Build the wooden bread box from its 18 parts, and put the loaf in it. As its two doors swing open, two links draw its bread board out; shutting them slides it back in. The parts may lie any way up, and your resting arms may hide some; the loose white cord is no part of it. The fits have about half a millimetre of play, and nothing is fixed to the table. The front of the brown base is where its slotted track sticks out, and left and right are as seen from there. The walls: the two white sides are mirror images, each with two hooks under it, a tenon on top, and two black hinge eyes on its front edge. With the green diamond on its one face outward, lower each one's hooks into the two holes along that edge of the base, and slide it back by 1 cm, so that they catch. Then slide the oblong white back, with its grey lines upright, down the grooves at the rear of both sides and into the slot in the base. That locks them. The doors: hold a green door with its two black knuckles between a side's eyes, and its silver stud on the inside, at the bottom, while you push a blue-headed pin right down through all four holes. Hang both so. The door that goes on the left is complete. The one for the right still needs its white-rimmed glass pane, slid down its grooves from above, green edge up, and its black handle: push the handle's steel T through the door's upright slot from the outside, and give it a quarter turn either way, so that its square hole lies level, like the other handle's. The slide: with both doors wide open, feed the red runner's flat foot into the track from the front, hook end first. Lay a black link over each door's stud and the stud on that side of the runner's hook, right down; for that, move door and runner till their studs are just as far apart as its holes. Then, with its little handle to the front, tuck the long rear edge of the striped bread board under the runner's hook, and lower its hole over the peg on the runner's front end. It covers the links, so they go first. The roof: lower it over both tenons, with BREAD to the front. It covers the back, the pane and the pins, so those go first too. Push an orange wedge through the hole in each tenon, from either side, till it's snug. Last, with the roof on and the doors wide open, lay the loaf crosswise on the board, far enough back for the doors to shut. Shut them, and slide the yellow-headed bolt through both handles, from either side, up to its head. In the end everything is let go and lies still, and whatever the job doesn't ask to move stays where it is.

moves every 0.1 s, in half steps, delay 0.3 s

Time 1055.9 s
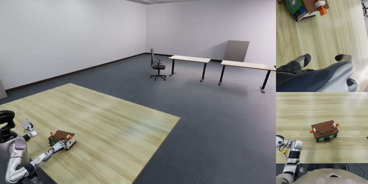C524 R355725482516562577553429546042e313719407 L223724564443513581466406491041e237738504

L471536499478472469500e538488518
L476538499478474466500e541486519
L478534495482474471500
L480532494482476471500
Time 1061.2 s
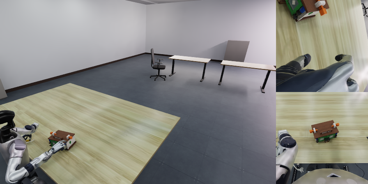C524 R355725482516562577553429546042e313719407 L217775551499600505402499482041e250720524

L505502504
L505502504
L506502501e509498499
L506502501e509498499
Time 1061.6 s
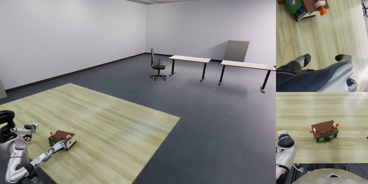C524 R355725482516562577553429546042e313719407 L217776551498600505402499482041e249720525

L504502502
hold
L503502501
hold
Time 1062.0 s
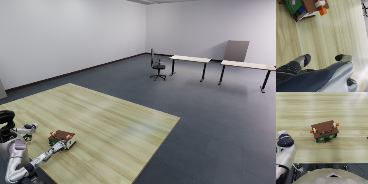C524 R355725482516562577553429546042e313719407 L217776551499600506402500481041e249720525

hold
hold
L501500502502502499496
L501502502
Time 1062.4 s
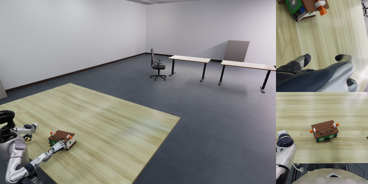C524 R355725482516562577553429546042e313719407 L217776551499600505402500482041e249719525

L501500502500500500460
L500500500500500500461
L501502497500500500467
L499500498501500502467
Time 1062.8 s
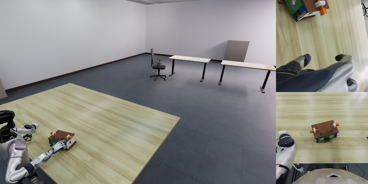C524 R355725482516562577553429546042e313719407 L217776552500600506402501482036e249720525

L499500498500500500467
hold
hold
hold
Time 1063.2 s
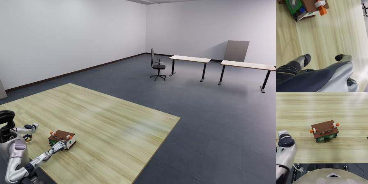C524 R355725482516562577553429546042e313719407 L217776552499600507402500482036e250720524

hold
L498476501
L497452502
L476446525513508509490
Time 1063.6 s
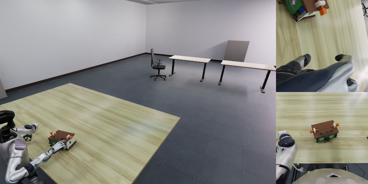C524 R355725482516562577553429546042e313719407 L217776552499600507402500483036e250720524

L448450552525516517490
L443460570532524520490
L448462578532530517490
L454460577531532518490
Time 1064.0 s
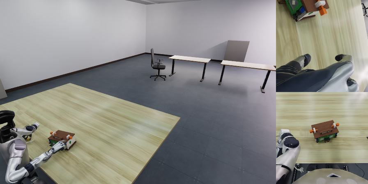C524 R355725482516562577553429546042e313719407 L217772553502600509401503486036e252721523

L459456576531534518490
L471454573528536518490
L476452570525536517490
L485452566521538518490e473516491
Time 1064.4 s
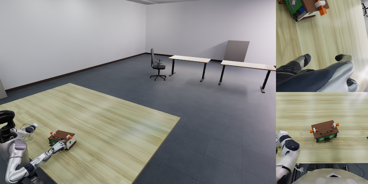C524 R355725482516562577553429546042e313719407 L209768566498596528400497505036e250724521

L492452565521540518490e470516491
L507456562519542514490
L519458559518542513490
L519460552513540513490
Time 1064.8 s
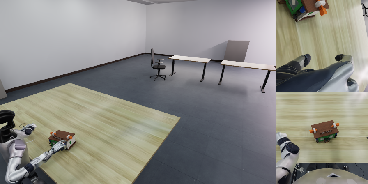C524 R355725482516562577553429546042e313719407 L207764574498593537403489524036e247727519

L520460546511540514490
L526466540509542513490
L528468537509542513490
L533470533507542515490
